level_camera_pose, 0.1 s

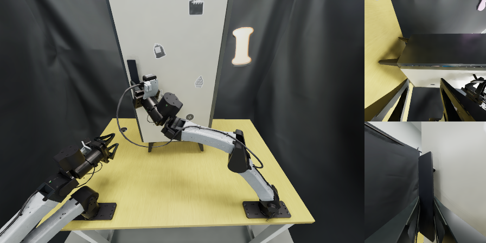R -182 217 523, -58 -49 65, 74 0 67, 26. L -320 471 456, 36 5 93, 1 -100 5, 60. Camera 723, 0 61 79, 100 0 0
R455554381442451565574500567026 L420618364536505593501400505060

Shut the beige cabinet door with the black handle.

R452557384438454563572498569000
